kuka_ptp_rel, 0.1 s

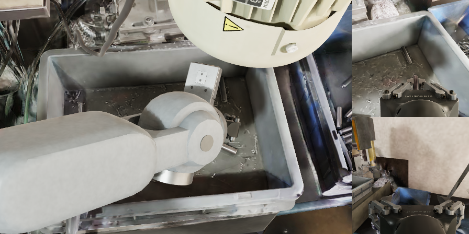R joints -131 51 121 121 65 -34 -55, 304 -452 290, 88 38 -28, 39 -92 0, 102. L joints 130 41 -76 -116 -136 17 -33, 509 104 41, 48 -29 -83, -35 -93 13, 10. Camera 159 194 730, 46 -1 -89, -2 -100 0

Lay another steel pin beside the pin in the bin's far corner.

L: PTP_REL {A1 0.95, A2 2.88, A3 -1.05, A4 2.19, A5 -3.63, A6 -2.16, A7 -3.41}
L: GRIP(0.0)
